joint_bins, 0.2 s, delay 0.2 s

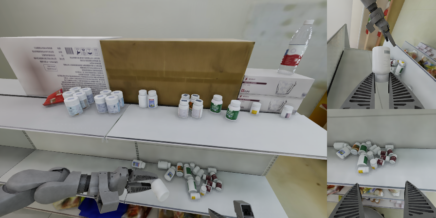R joints -100 0 6 -135 2 -44 5, 351 -258 130, 67 1 -74, -1 -100 -2, 119. L joints 69 69 9 -110 36 -46 -7, 385 69 316, 28 -87 -40, -29 32 -90, 37. Base. Camera 59 24 855, 86 0 -50, 0 -100 0

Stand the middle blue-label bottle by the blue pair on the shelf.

128 128 128 128 128 128 128 252 128 125 102 122 144 108 146 0 128 128 128
